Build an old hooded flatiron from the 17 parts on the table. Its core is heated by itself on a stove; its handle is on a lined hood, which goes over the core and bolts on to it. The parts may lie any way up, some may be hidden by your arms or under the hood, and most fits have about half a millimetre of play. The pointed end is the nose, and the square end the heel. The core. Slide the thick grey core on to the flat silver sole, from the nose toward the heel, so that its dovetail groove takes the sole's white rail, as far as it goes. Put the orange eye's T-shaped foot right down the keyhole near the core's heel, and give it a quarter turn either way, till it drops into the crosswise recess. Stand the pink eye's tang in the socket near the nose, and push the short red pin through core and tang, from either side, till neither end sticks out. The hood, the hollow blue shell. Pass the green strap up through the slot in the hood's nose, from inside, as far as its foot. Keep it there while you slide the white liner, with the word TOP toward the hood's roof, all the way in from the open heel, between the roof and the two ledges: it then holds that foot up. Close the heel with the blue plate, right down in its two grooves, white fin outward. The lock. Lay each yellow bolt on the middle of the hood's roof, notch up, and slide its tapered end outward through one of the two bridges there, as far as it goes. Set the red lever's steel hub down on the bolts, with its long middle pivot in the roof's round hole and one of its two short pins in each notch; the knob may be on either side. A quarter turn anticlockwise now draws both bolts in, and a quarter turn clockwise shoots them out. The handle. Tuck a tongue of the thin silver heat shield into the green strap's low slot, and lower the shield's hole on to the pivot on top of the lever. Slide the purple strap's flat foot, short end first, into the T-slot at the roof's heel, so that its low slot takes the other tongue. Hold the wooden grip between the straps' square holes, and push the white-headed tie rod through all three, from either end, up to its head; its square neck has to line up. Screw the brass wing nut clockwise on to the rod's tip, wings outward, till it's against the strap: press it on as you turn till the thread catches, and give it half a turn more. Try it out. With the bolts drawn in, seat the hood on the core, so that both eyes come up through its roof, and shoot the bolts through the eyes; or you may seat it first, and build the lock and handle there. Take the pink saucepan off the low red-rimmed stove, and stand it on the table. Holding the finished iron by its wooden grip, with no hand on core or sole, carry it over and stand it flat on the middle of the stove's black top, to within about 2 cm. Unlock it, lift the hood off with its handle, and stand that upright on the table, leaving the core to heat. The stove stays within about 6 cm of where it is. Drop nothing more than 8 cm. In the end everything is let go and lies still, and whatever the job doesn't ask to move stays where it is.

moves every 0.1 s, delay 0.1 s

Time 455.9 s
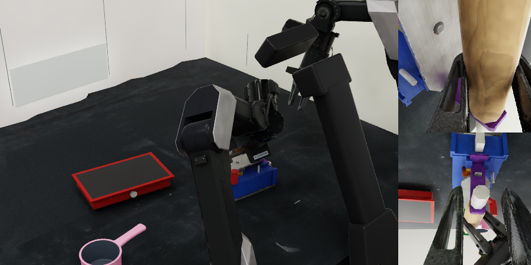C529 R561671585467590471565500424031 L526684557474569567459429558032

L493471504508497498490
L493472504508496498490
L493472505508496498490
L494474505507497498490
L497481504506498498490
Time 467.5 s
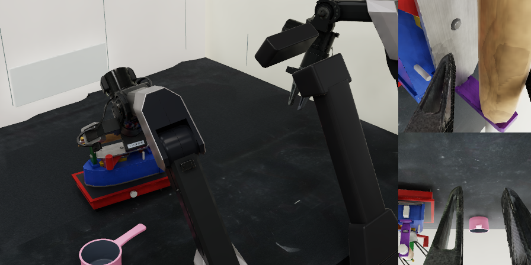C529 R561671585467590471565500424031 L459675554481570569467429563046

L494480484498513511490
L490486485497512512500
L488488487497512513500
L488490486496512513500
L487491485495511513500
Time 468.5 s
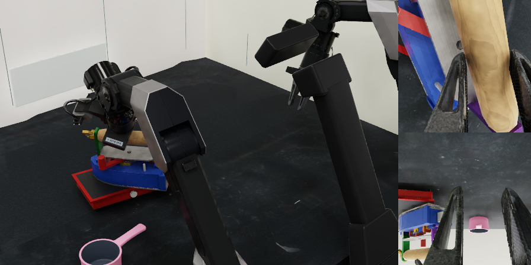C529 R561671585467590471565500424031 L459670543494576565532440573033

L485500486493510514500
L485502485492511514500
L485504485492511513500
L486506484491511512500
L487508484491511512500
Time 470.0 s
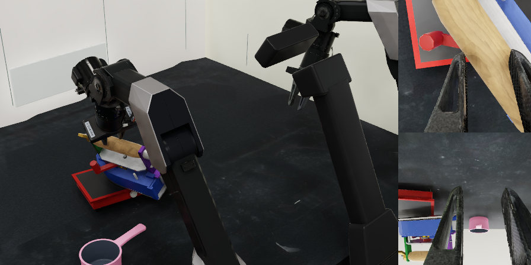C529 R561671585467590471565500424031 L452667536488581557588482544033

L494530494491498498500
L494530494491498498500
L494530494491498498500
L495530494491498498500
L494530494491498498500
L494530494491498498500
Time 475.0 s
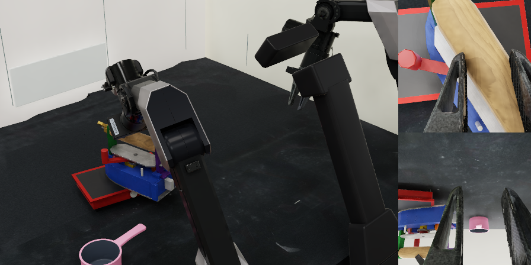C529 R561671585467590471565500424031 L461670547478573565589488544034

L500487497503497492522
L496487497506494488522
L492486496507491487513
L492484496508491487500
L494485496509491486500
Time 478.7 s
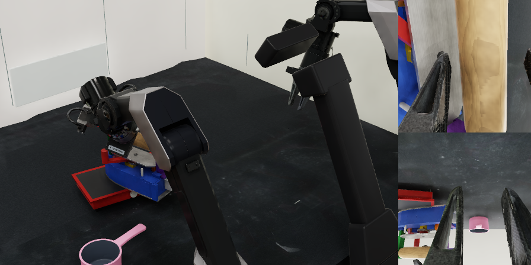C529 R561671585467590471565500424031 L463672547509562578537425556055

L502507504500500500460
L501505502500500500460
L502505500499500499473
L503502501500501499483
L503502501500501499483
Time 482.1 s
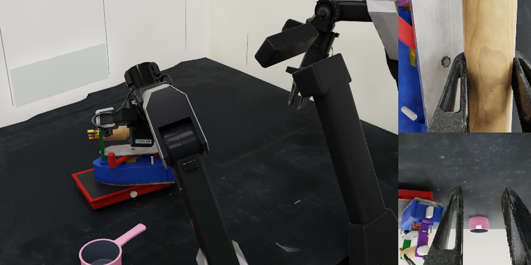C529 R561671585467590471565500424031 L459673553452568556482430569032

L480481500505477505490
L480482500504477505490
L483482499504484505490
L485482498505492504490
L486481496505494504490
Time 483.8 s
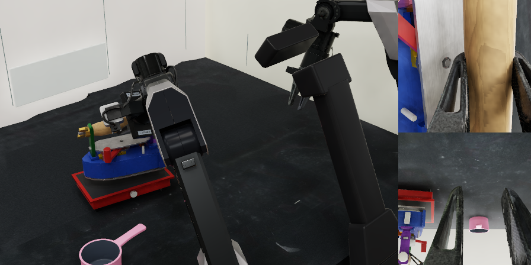C529 R561671585467590471565500424031 L453669554435563543469426560032

L501502500
hold
hold
L500498501
hold
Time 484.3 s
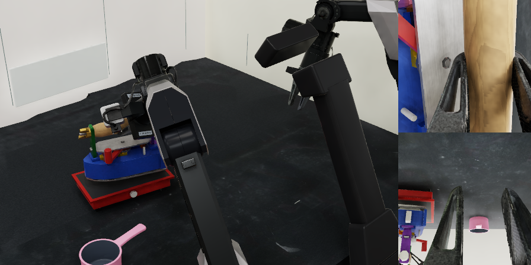C529 R561671585467590471565500424031 L454670554435563543469427560032

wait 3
L499502499498497499490
L499506498496495499490
L500511499495496499490
L502516501495497498490
L502516501496499498490
L500514501
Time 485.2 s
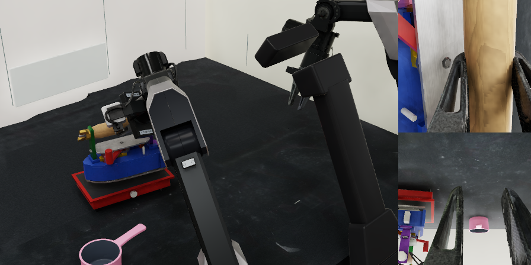C529 R561671585467590471565500424031 L454671553434565537464429560032

L499511499
L499512499
L500512498
L500511498
L500511498
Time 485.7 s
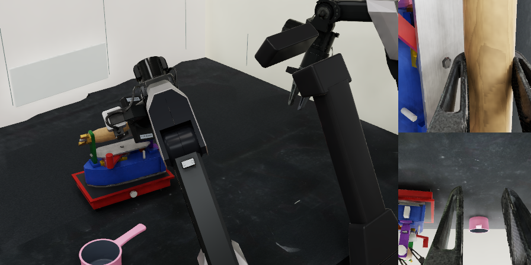C529 R561671585467590471565500424031 L453673554434565537463428559032

L500513498
L501513498
L501513498497501500490
L501513498497501500490
L501513497496500499490
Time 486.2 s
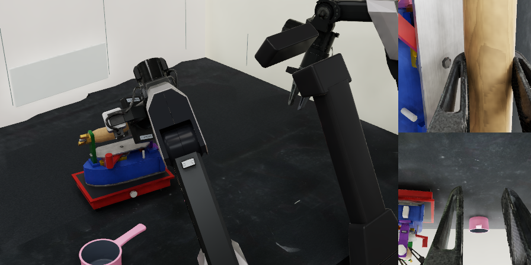C529 R561671585467590471565500424031 L453673554433563539465427558032

L501513498496500499490
L501513498496501499490
L502512498496501499490
L502511499496501499490
L502510499496501499490
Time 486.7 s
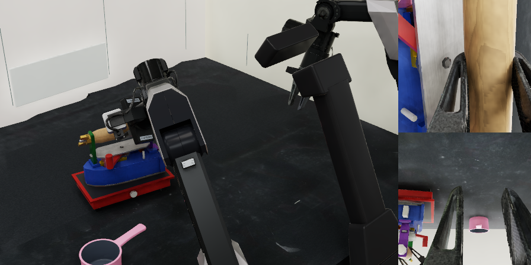C529 R561671585467590471565500424031 L453673554433563539464427558032

L502510499496501499490
L502509499497501499528
L502509499497500499528
L502509499497500499520
L503509501497501499500
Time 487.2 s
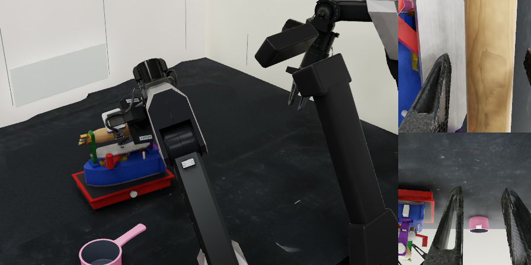C529 R561671585467590471565500424031 L453673553433564538464427559058

L503507501
L502506501
L502504501
L502502500
hold
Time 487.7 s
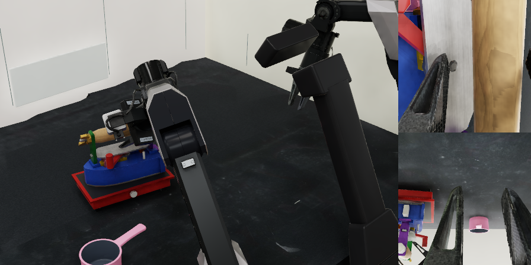C529 R561671585467590471565500424031 L453675553433565537464429560058

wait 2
L510487496
L520474492
L520474490499505503500
L511478487497509507500
L503491484494512508500
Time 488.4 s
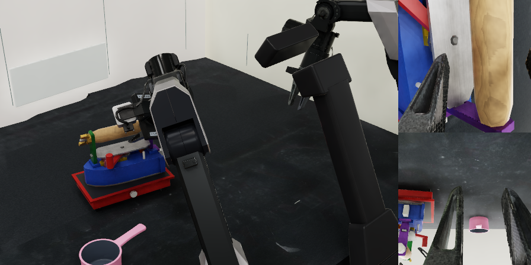C529 R561671585467590471565500424031 L460669550433564538471430566058

L500498486492513509500
L498501486492513509472
L497502486492513509472
L497501485492513509484
L498501486493512509500
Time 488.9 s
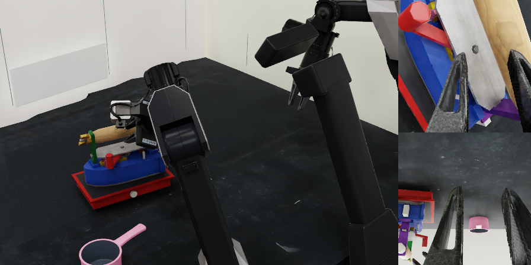C529 R561671585467590471565500424031 L459671544433559545501440580031

L498501486493513510500
L498502486492513510500
L498502486492512509500
L498501487492513509500
L498501487492513509500
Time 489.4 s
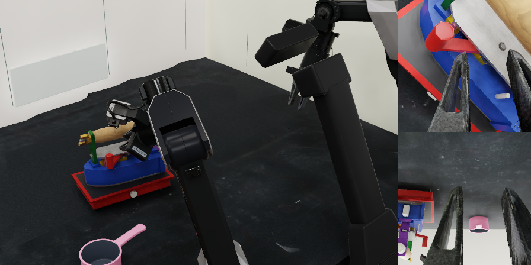C529 R561671585467590471565500424031 L458673539435555552531456584031

L498502486492513510500
L498502486492513510500
L498502486492513509500
L498501487492513509500
L498501488492512510500
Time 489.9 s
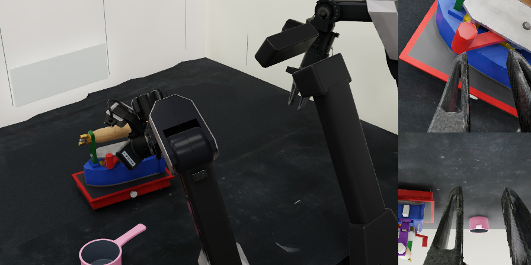C529 R561671585467590471565500424031 L457675534440554559558477579031

L498500492496507506500
L497501496498503503500
L496502499498503503500
L496504500498504503500
L495506501497504503500
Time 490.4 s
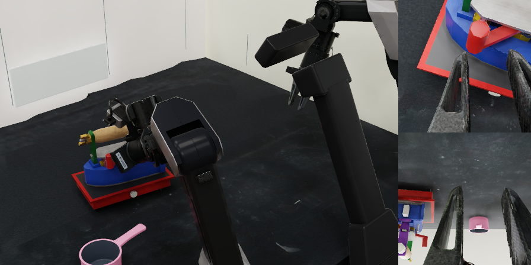C529 R561671585467590471565500424031 L455675532441552562566487574031

L495508501497504503500
L497506501498503501500
L499504500
hold
hold
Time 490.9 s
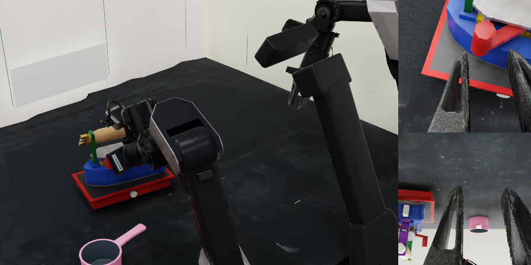C529 R561671585467590471565500424031 L454677532443553563569490572031

hold
L498502502500500500495
L496504503500500501495
L495504505
L494503505
L496501504
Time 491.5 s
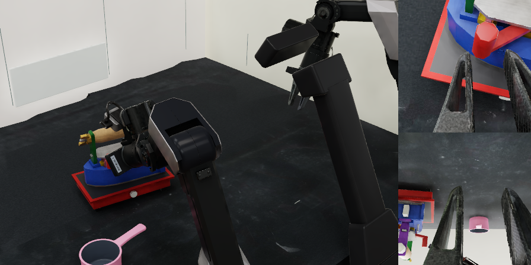C529 R561671585467590471565500424031 L453679534443553563569491571026

L496501504
L495502505
L494503506
L495503506
L495503506
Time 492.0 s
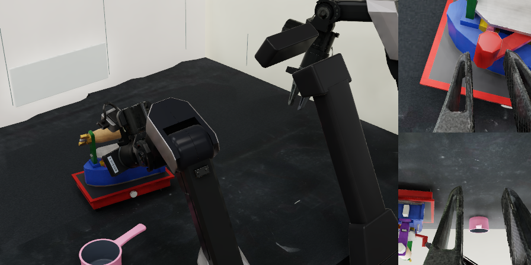C529 R561671585467590471565500424031 L451681536443553562569491572026

L494503506
L494503505
L495503506
L499502504
L504500502
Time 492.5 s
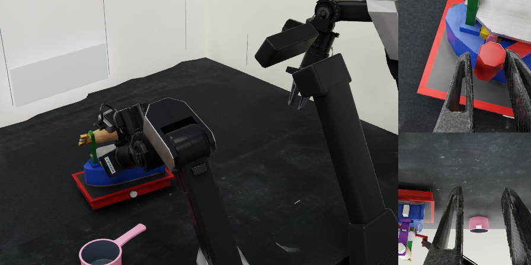C529 R561671585467590471565500424031 L449682538442553563569491572026

L507500500
L506499500
L506499499
L507498499
L509498499
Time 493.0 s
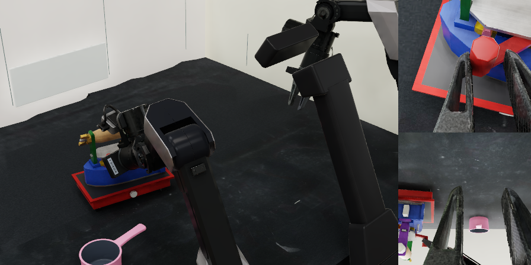C529 R561671585467590471565500424031 L451683538442553562569491572026

L510497500
L510497501
L510497501
L510497502
L511497503
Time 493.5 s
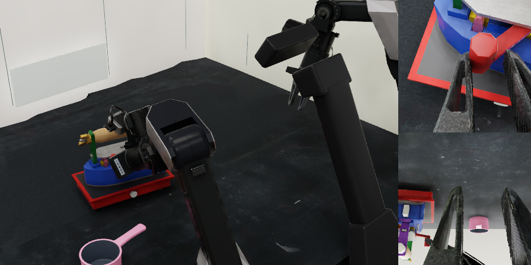C529 R561671585467590471565500424031 L455683537441553561568492573026

L511497504
L511497505
L510498505
L511498506
L500500500500500500500
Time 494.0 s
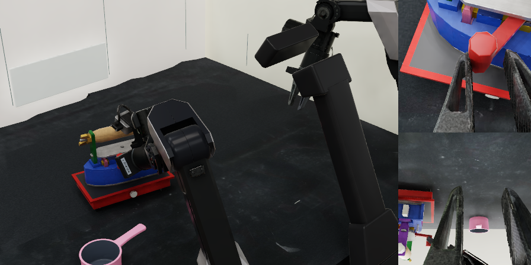C529 R561671585467590471565500424031 L458683537441553561568493573026

L500500500
hold
hold
hold
L502499502
L504498505501500499500
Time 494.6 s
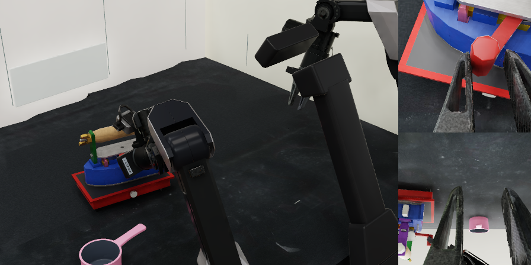C529 R561671585467590471565500424031 L458683537441553561568493573026

L505497507502501499500
L506498507
L508499507
L509499508
L509499508
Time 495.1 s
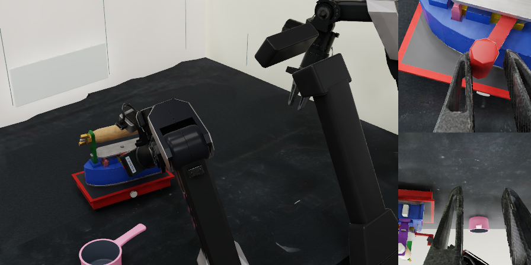C529 R561671585467590471565500424031 L461683539442553561569492572026

L507499506
L507497506
L506497507
L506498507
L506499506
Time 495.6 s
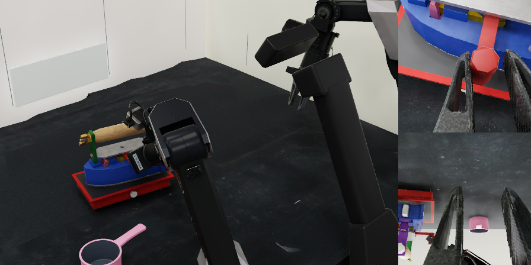C529 R561671585467590471565500424031 L464682541442553562569492572026

L507500507
L506500507
L506500507
L505499507
L505498508
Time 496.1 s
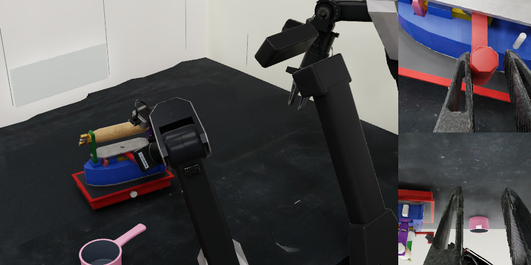C529 R561671585467590471565500424031 L467683544442553562569492572026

L505499508
L505499508
L505500508
L504499508
L504500508
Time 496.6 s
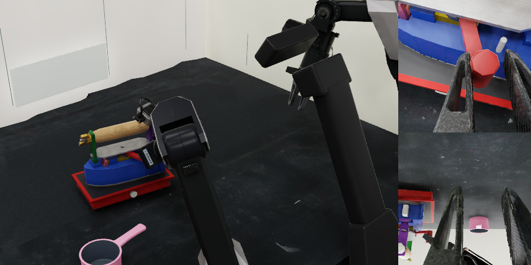C529 R561671585467590471565500424031 L469683547442553562569492572026

L504499509
L504500509
L503500509
L503500508
L503499509
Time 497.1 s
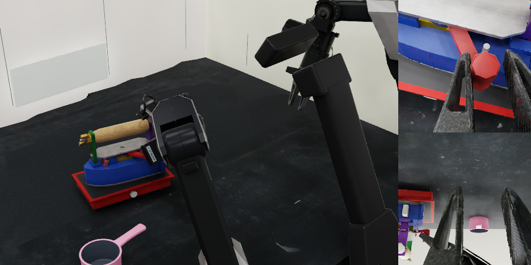C529 R561671585467590471565500424031 L470683550442553562569491572026

L502499506
L501500503
hold
hold
hold
L506491491501500499527
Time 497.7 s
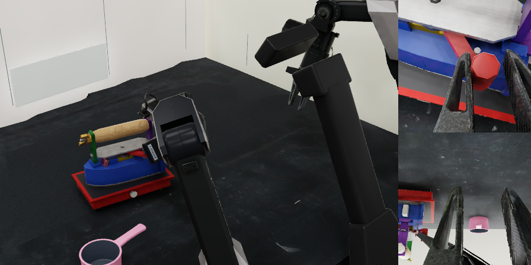C529 R561671585467590471565500424031 L471683552442553562569491572026

L512482481501500498527
L506481483506497494516
L496482491512493489500
L492489497512492488500
L491493498511493488500
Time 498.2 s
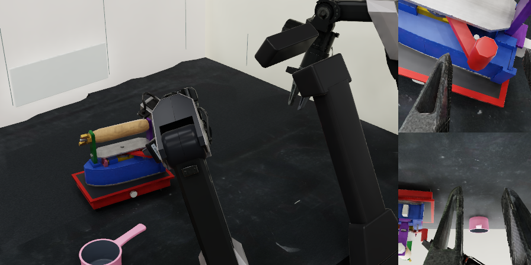C529 R561671585467590471565500424031 L473678547445554564561474575053

L490492500511493488500
L489491500511493488500
L489490501512493488500
L489491500512493488500
L490491500512493488500
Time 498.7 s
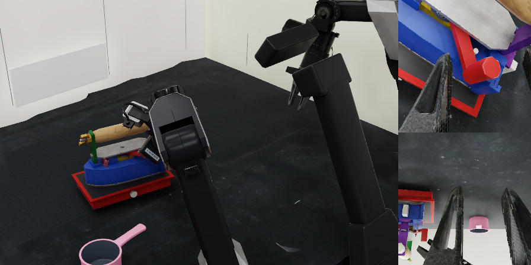C529 R561671585467590471565500424031 L470677548450554567544449574053

L490491500512493488500
L490491500511493488500
L489491499511493488500
L489489500512493488500
L489489500512492488500
